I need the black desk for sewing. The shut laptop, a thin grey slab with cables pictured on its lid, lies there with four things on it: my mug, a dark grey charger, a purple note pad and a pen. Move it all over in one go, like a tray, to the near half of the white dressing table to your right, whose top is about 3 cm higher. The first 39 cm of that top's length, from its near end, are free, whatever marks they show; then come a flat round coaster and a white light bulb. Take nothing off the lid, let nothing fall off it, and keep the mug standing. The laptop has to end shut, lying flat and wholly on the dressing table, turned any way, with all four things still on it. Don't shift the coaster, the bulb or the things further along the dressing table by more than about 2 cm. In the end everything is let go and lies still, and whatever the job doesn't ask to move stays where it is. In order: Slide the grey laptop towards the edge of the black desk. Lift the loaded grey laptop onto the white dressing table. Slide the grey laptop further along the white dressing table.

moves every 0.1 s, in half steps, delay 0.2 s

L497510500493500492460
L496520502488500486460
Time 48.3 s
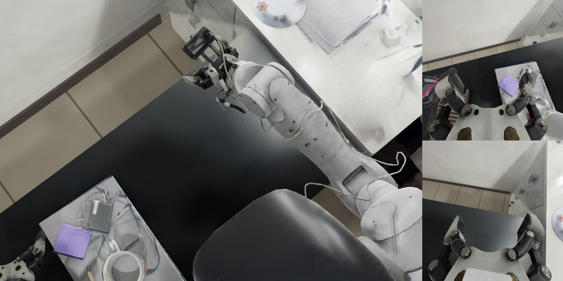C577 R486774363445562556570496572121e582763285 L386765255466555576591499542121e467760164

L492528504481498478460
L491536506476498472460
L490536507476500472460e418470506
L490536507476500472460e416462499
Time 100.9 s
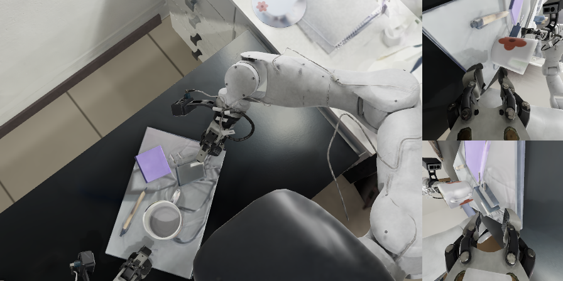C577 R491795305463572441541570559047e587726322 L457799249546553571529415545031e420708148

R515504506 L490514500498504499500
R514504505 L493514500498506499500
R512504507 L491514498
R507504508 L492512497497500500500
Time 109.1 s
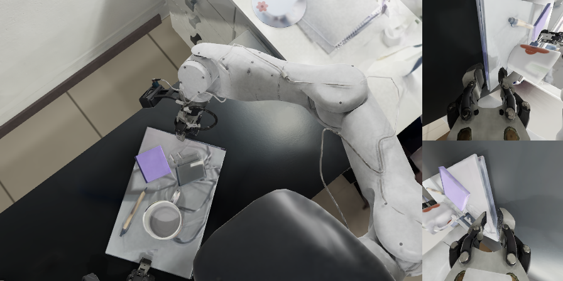C577 R477804320482591462546542579023e560720322 L456805240519572566519431570031e422705144

L501510498
L500508500
L501508498
L501510498
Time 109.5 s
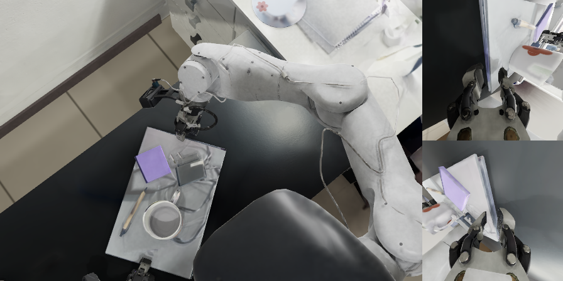C577 R477804320482591462546542579023e560720322 L456807240519572566519431570031e422706145

L501510498
L500500500500500500514
L500500500
L500500497500500500496
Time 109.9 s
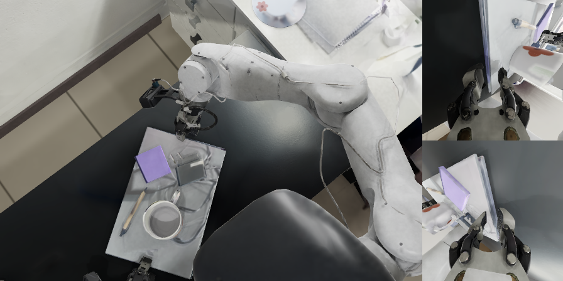C577 R477804320482591462546542579023e560720322 L456807241519572567519430569032e422707146

L498504493497500500489
L498504493497500500492
hold
L498498499
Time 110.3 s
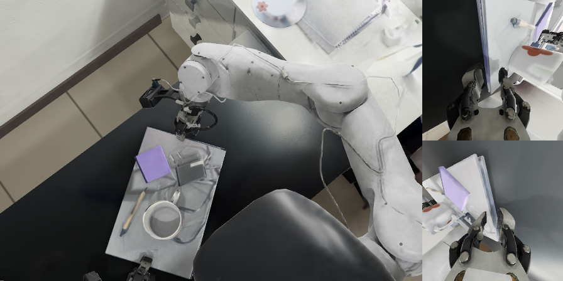C577 R477804320482591462546542579023e560720322 L457807241519572567519430569031e422707146

L498496499496498502500
L499498502
L500496510
L500498510
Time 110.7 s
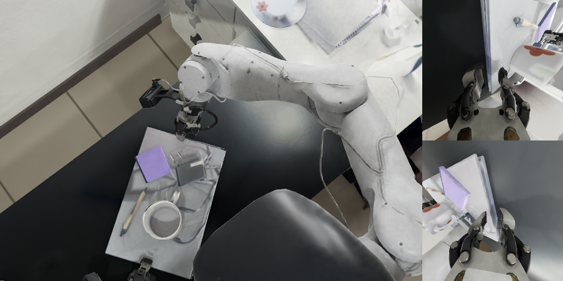C577 R477804320482591462546542579023e560720322 L457807240518573565519432571031e422707146

L500498513
L500500513
L500498513
L500498510
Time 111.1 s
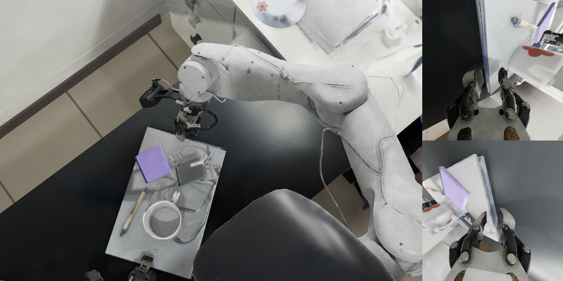C577 R477804320482591462546542579023e560720322 L457807241518573565519432571031e421708146

L500498510
L500498513
L500498513
L501496516
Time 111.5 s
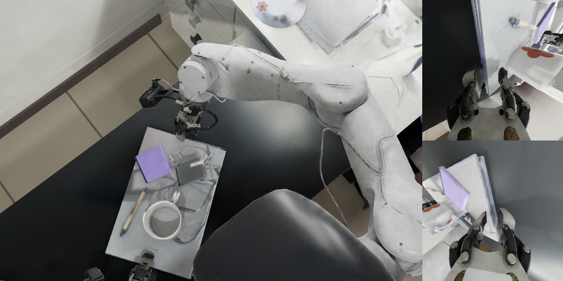C577 R477804320482591462546542579023e560720322 L458807243518574565519433571031e421709147

R500500500 L500500500500500500500
hold
hold
hold
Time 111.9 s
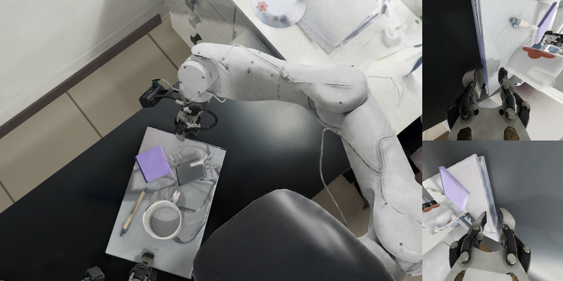C577 R477804320482591462546542579023e560720322 L458808243518574565519433572031e421709147

R500494500 L500496503
R500488500 L502494504
R500486500 L502494504
R502492501 L501492506
R502496501 L501492508503500500500
L501492508
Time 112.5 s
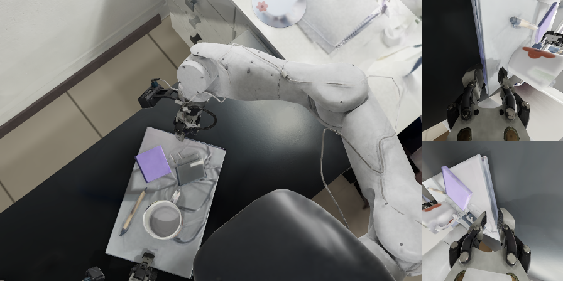C577 R477803320483591462546541579023e560720323 L458807243518574564519433572031e421709147

L501492508
L501492506
L501492506
L501494506
L502494507
L501494506
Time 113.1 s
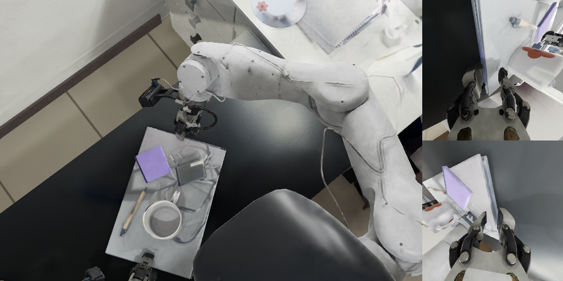C577 R477802320483591462546541579023e560720323 L458807243518574564518433572031e421709147

L501494506
R501496498490500507521 L501494506
R502490494479502511521 L501494506
R506498502476506512515 L501494506
R505502504476506512500 L501494506
R504504505478506513500 L501496506
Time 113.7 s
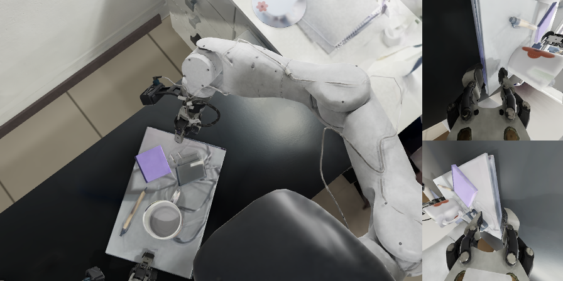C577 R477800319477586454543552574042e561721322 L458807243518574564518433572032e421709147

R502504501478506513500 L501496506
R501506496487504508500 L501496506
R499508492 L501496506
R494504488 L501496506
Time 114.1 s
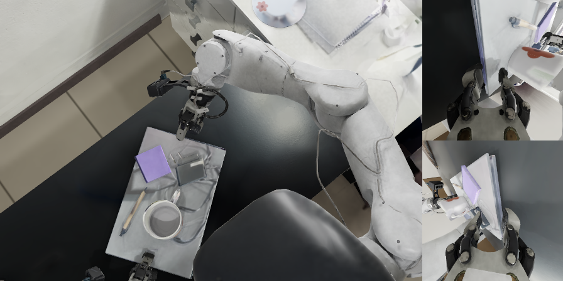C577 R478799320468575442540566564043e561725321 L458807243518574565518433572032e421709147

R496502489 L501496506
R499502492 L501496506
R500504490 L501496506
R498504489 L501496506
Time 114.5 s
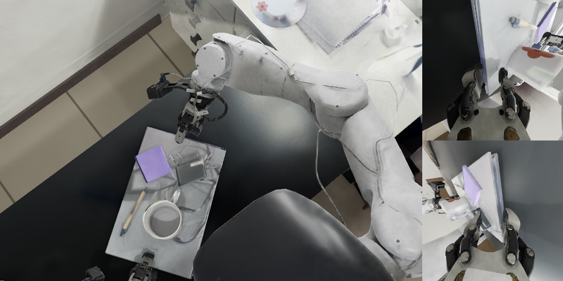C577 R477799318467574442540567563043e561726321 L458807243518574565518433572032e421709147

R498504489e499490504 L501496506
R500504490e499488504 L501496506
R500504490 L501496506
R500504490 L501496506
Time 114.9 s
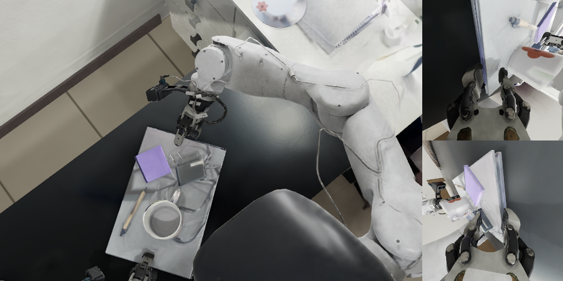C577 R476799317467574442540567562044e562725321 L458807243518574565518433572032e421709147

R500500500 L501496506
L501496506
L501496506
L501496506
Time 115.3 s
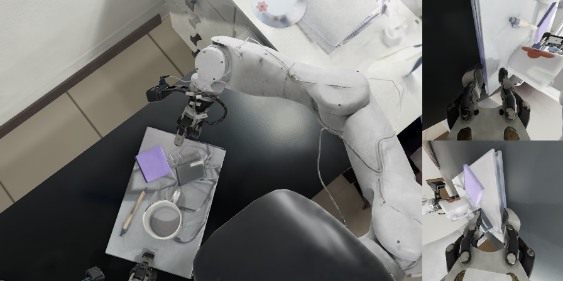C577 R476799317467574442540567563044e562724321 L458807243518574565518433572032e421709147

L501496506
L501496506
L501496506
R500504500500502500500 L501496506
R498506499 L501496506
R496504492 L502494507
R495502486497500500500 L503492510
R495502484 L503492510
R495500481 L505488514506500499500
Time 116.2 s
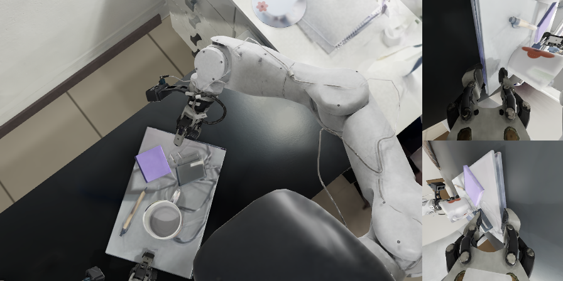C577 R476799317467575442541567562044e562724321 L458807243518574564518433572032e421709147

R493500477496496502500 L505484516508500499500
R493500477496496502500 L505484516508500499500
R493500477 L505480516508502499507
R493500477 L505474516508502499500
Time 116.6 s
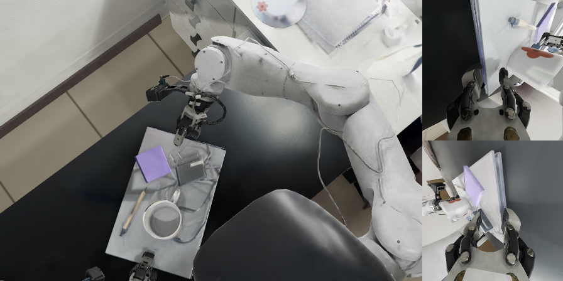C577 R476799317467574442541567562045e562724321 L458807243518574565518433572034e421709147

R491500476 L505476516508500499500
R491500476 L505480516508500499500
R493500477 L505484516507502498500
R493500477 L505486516506502499500
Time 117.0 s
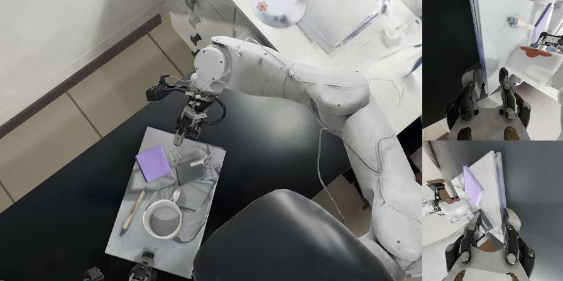C577 R476799317467574442541567562045e562724321 L458806243518573566518432571034e421708147

R491500476 L505486516
R491500476 L505486516506500499500
R493500477 L505486516506500499500
R493500477 L505486516506502499500
R493500477 L506484515507500498500
R494500475 L508484513507500498500
R495500474 L506484515508502499500
R497500475496496502500 L505484516510502497500
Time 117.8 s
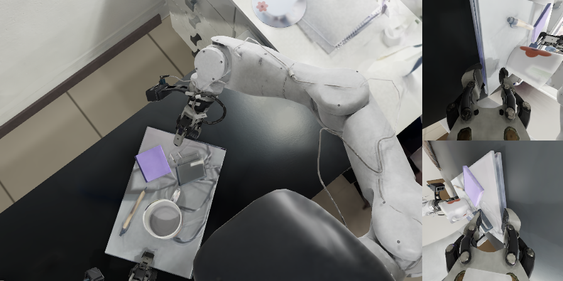C577 R476799317467574442541567562045e562724321 L458805243518572567518431570034e421708146

R503500477 L503484520510506497500
R509502479 L499484522510508497500
R515502481497498500500 L493482530512512497500
R519502485496500499500 L486480535512514497500
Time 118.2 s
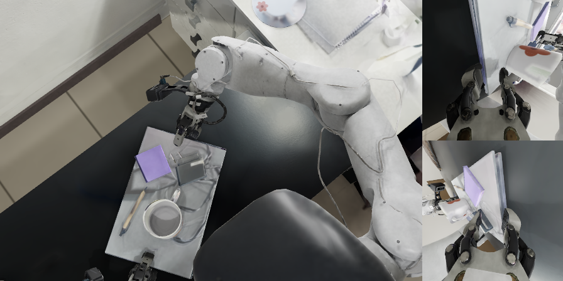C577 R476799317466574442541567562046e563724322 L458805243520571568519429568035e421708146

R524504485 L483480539514514498500
R524504485496500499500 L484480541514514498500
R524504485 L487480540512514497500
R525504487497500500500 L487478543514514495500
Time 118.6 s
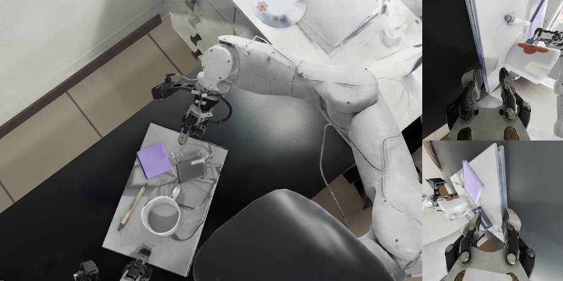C577 R479799318465574443542567561046e567724322 L455805246528567568523426563035e421708147

R525504487497500500500 L489478544514514495500
R525504487496500499500 L489480544514516495500
R522504487496500499500 L491480546514516495500
R521502486497500500500 L491482546514514495500
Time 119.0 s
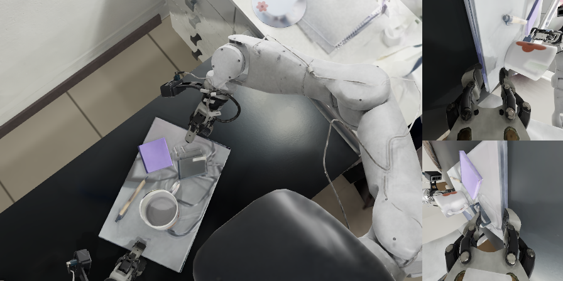C577 R484799319463574444543567560046e572723323 L452804251537563568527423557035e420710150

R522502487497500500500 L492480547514514495500
R521502486497500500500 L493480545512514494500
R512502484 L498482536511510496500
R510502483 L499482534509508494500
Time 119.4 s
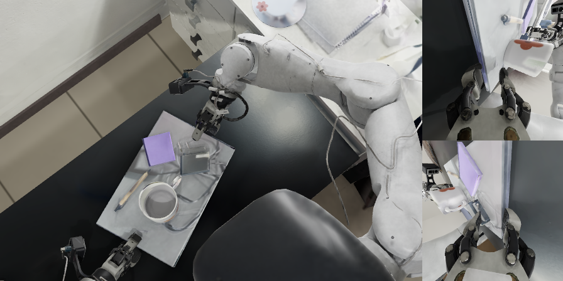C577 R488799320462574445545567559046e577723324 L449804256545559567530419550035e419713155

R510502483496498499500 L503482532509508494500
R512502484 L501480536509508494500
R509502482 L504482528508506496500
R509502482497498500500 L505482529508504496500
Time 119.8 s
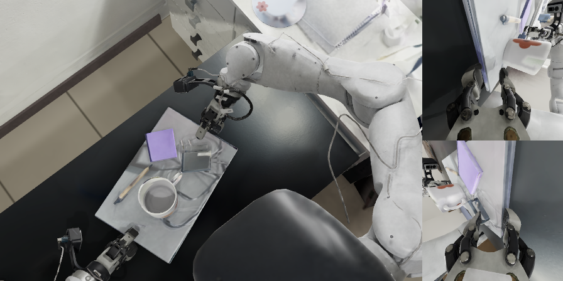C577 R490799321461574445546567558046e579722324 L448804259550556566532417546035e418715158

R509502482 L505482529506506495500
R508502483 L505482529506506495500
R505502481 L505482526508504496500
R502500481 L507482523508504496500
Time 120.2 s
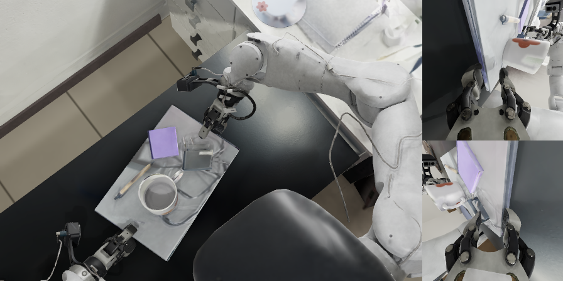C577 R492799322460574446546567558046e581722324 L447803261553555565532416544035e418716161

R500500480 L509484522505502496500
R500500480 L510484520505500496500
R500500480 L510482520505500496500
R500500480 L511482518505500496500
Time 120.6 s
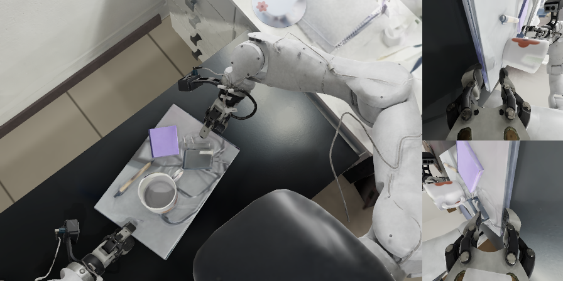C577 R492799322460574446546567558046e582722324 L446803262554554565533416542035e418717162

R500500480 L511482518505502496500
R500500480 L511484518505502496500
R499500479 L511484518505500496500
R499500479 L512484517505500496500
R499500479 L512482517505500496500
R499500479 L512484517505500496500
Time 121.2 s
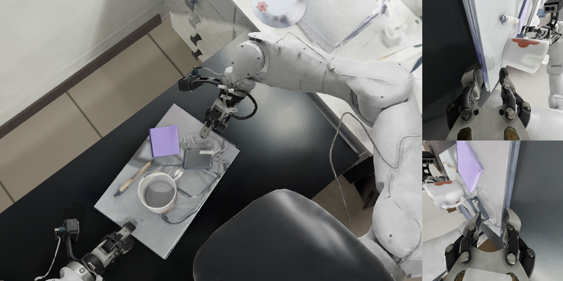C577 R493799322460574446546567558046e582722324 L446803263554554565533416542035e418717162

R499500479 L512484517505500496500
R499500479 L514484515505502496500
R499500479 L514484515504502495500
R499500479 L512480514508500493500
R499500479 L510478513514500491500
R499500479 L510476513518498486500
R499500479 L509476512520496483500
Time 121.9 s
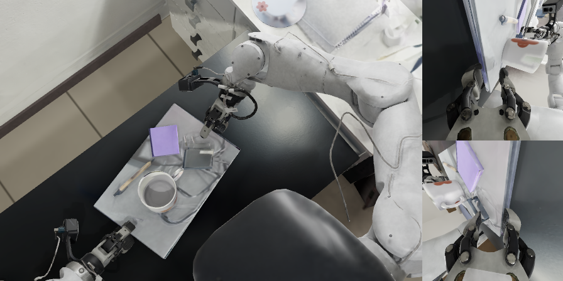C577 R493799322460574446546567558046e582722324 L446803263555552566532414541035e418717162

R499500479 L509476512522496481500
R499500479 L508476509522496481500
R497502478 L508478509522494481500
R497502478 L508480509522494481500
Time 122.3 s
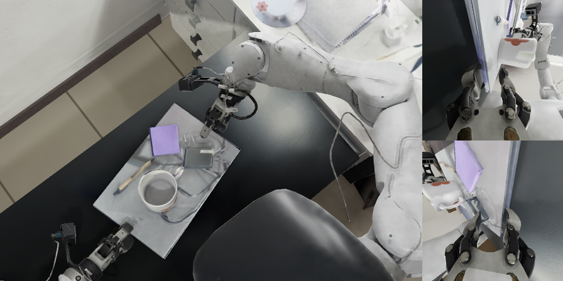C577 R493799322460574446546567558046e582722324 L446800263557537573523407530034e419719161

R497500478 L508482509519496485500
R497500478 L508484509518496486500
R497502478 L508488509514498488500
R497502478 L508492509510498490500
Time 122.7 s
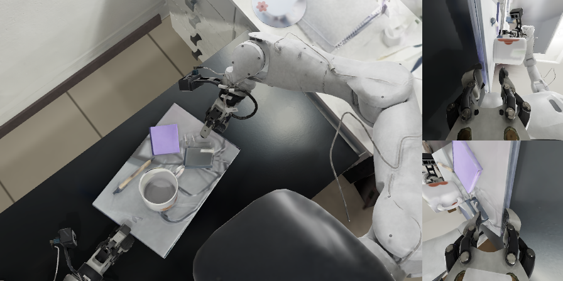C577 R493799322460574446546567558046e582722324 L446797263557522579513402518034e420723161

R497500478 L510492513505500494500
R497500478 L514494515e510518500
R497502478 L514492518e511518498
R497502478 L515490519504500495500
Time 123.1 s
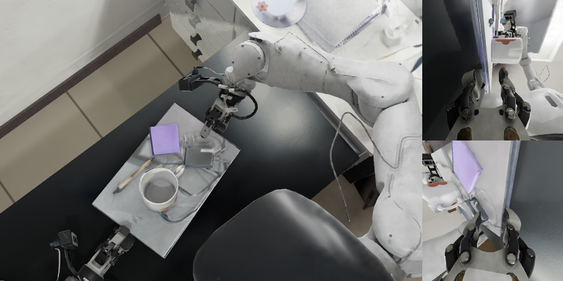C577 R493799322460574446546567558046e582722324 L446797263557516580509401514033e421725162

R497500478 L517490520505500496500
R497502478 L517490520
R496502479 L500500500500500500500
R497502480 L500500500
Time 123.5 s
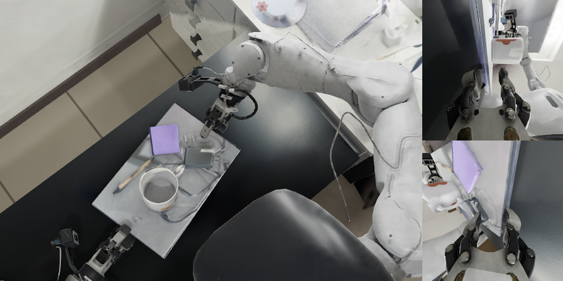C577 R493799322461574446546567558046e582722324 L446797264557516580510401513033e423727161

R497502480 L493498490
R496502482 L492500494
R498502483 L494502495
R498502483 L494502498
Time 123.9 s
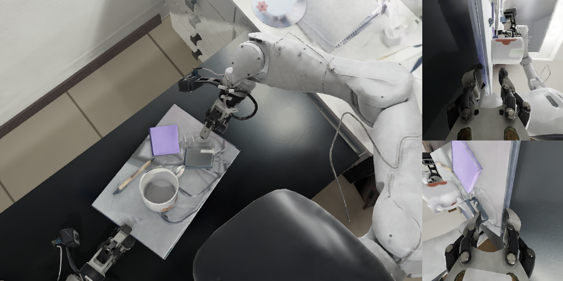C577 R493799321461574445546567558046e582722324 L447797264558516580510401513033e423727161

R498502483 L494502498
R498502483 L496500499500498497500
R498502483 L498496503
R496502485 L500496503501498496500
R496502485 L503494502
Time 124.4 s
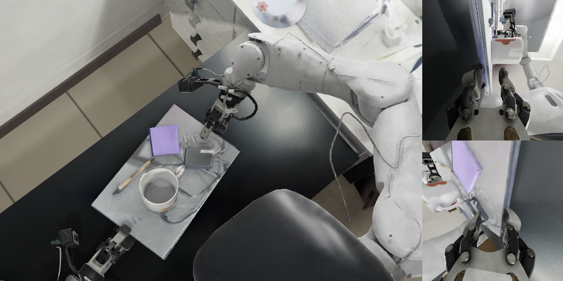C577 R493799321461574445546567558046e582722324 L447796264558515580509401512033e422727161

R496502485 L505494504502498497500
R496502485 L506496505
R496502485 L505498506
R496502485 L507498508e508512496
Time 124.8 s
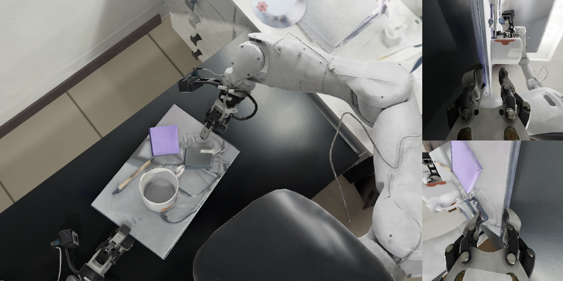C577 R493799321461574445546567558046e582722324 L446796264557514581507401512033e423727161

R496502485 L507496508e511514496
R496502485 L508496509
R496502485 L508496509
R496502485 L509496512
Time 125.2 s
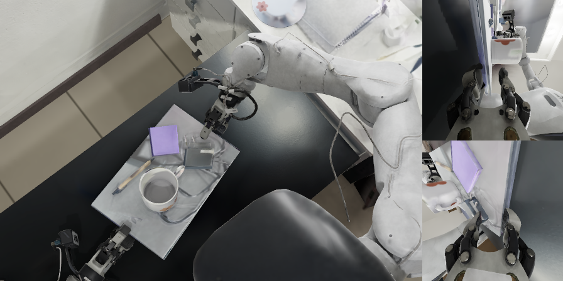C577 R493799321461574445546567558046e582722324 L446796264557514581508401512033e424728160

R496502485 L510496513
R496502485 L510496510
R496502485 L510496510
R496502485 L510496510
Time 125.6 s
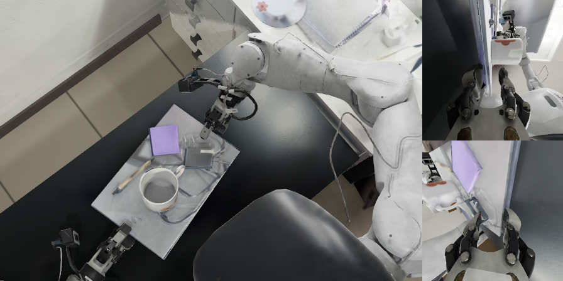C577 R493799321461574445546567558046e582722324 L447796264557514581508401512033e424728160

R496502485 L509496512
R496502485 L509496512
R496502485 L510496513e508514499
R496502485 L510496513e508514499
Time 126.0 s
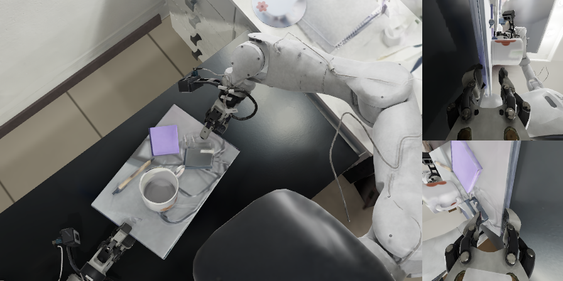C577 R493799321461574445546567558046e582722324 L447796265557514581508401512033e424729160

R496502485 L509496512
R496502485 L509498512
R496502485 L510498513
R496502485 L510498513
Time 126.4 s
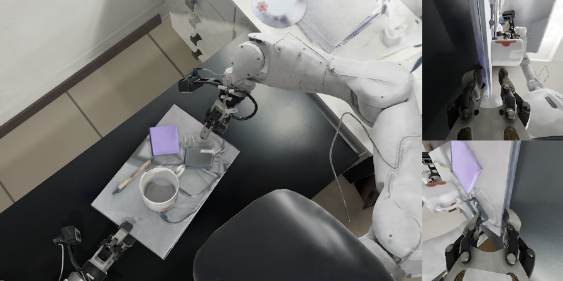C577 R493799321461574445546567558046e582722324 L448796266557514581508401512032e425730160

R496502485 L508498509
R496502485 L507496508
R496502485 L505496506
R496502485 L505496506
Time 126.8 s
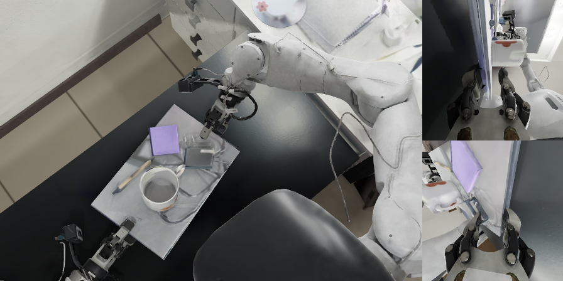C577 R493799321461574445546567558046e581722324 L448797267557514581507401512032e425731161

R496502485 L505496506
R496502485 L505496506
R496502485 L506496505
R496502485 L505496506
R499502502498494499500 L502506504498500499490
R501502518500488497500 L497516500496498502490
R493506522502492497500 L498512499500498507478
R486508525 L500506500506498509482
R489504512 L500500500510500513489
R494502505 L500502500509500514495
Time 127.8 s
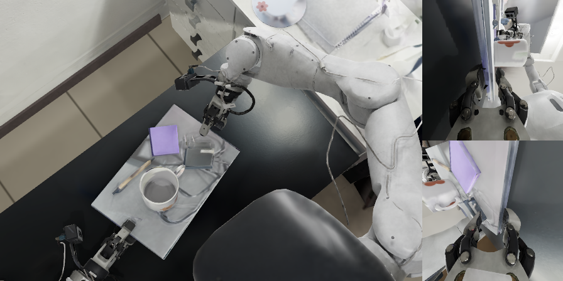C577 R492800324465574443544567560045e576722324 L448799267556516581511401512016e425731161

R496502499 L499500502507498510495
R494502495 L499498502506498505495e509510492
R492502491 L500496503e510510493
R491502488 L499496504
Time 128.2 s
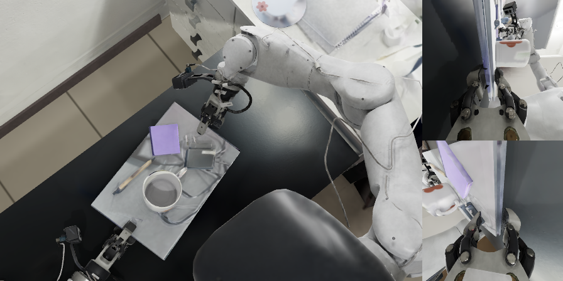C577 R491800324465575443544566561045e574723324 L448799267555516582520402506014e426731160

R487496480498500503500 L504496505
R479488474495498506500 L505494506501500498490
R475482471495496506500 L507492508498502493490
R471476468494496508500 L508492509496502489490
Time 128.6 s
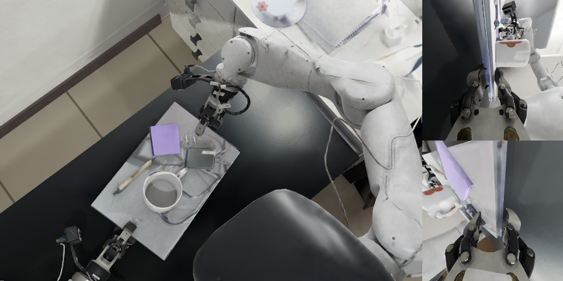C577 R490800324464575444545566560046e574723324 L448799267555516582520402506014e427732159

R470466470494494508500 L508492509495502486490e508512503
R471458473496496509500 L510492510495500484490e508512503
R471452475496496509500 L512492511494500485490
R471452475496496509495 L513494510496500489490
